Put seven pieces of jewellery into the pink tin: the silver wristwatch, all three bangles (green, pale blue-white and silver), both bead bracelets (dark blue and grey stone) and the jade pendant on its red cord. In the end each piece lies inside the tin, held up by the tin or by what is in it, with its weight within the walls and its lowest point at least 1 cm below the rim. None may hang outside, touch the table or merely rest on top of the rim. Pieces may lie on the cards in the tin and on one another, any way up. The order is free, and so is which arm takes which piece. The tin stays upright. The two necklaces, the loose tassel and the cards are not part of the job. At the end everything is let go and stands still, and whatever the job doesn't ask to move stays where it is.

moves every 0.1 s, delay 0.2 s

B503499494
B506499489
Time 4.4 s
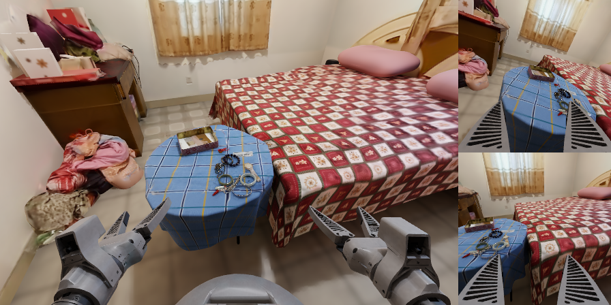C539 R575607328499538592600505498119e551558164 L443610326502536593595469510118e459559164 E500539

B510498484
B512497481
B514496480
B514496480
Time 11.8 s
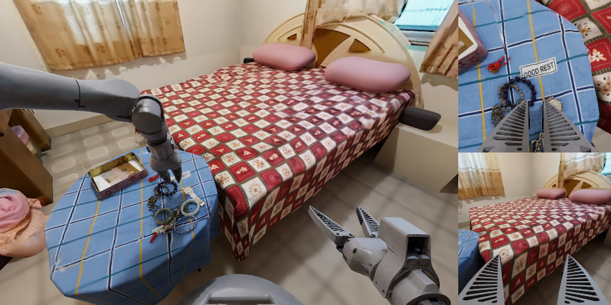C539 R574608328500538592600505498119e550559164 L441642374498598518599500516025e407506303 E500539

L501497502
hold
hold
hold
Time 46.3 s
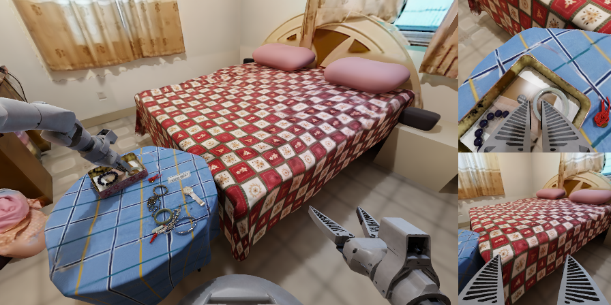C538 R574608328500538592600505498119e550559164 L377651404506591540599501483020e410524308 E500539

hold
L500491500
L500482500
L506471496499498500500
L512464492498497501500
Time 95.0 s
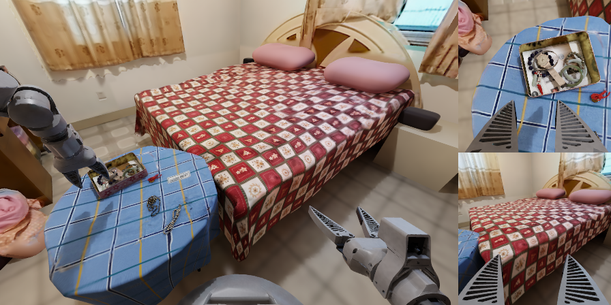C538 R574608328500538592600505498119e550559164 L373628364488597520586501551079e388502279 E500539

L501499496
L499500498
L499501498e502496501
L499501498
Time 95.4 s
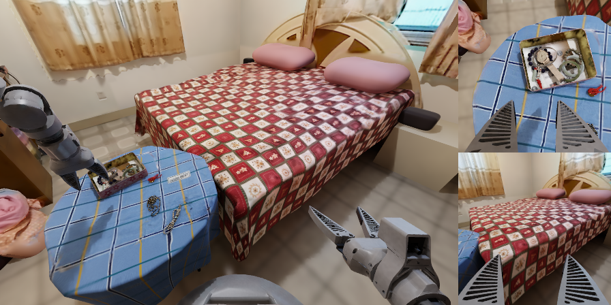C538 R574608328500538592600505498119e550559164 L374627362488597521586500551080e386502275 E500539

L501498503
hold
hold
hold
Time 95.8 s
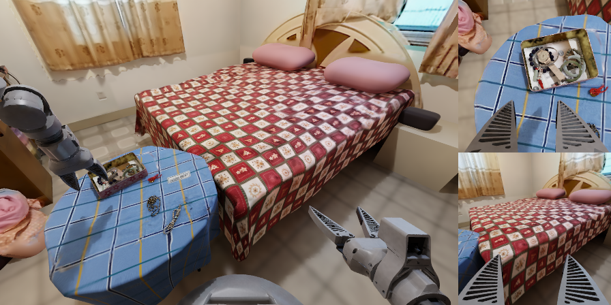C538 R574608328500538592600505498119e550559164 L373627362488597520586500550080e386501275 E500539

hold
hold
hold
hold
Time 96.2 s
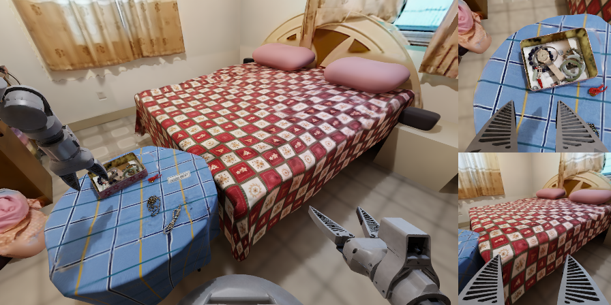C538 R574608328500538592600505498119e550559164 L373628362488597520586500551080e386501275 E500539

hold
hold
hold
hold
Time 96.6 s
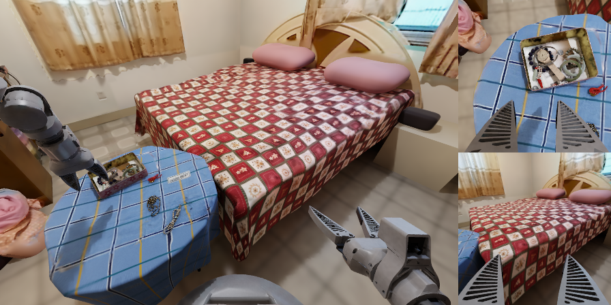C538 R574608328500538592600505498119e550559164 L373628362488597520586500551080e386501275 E500539

hold
hold
hold
hold
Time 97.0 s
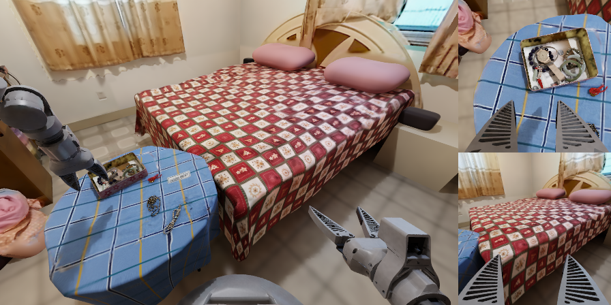C538 R574608328500538592600505498119e550559164 L373628362488597520586500551080e386501275 E500539

hold
hold
hold
hold
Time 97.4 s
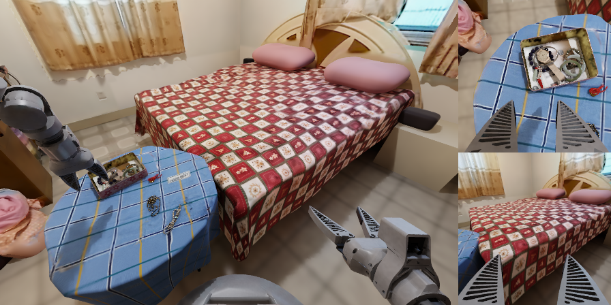C538 R574608328500538592600505498119e550559164 L373628362488597520586500551080e386501275 E500539

done
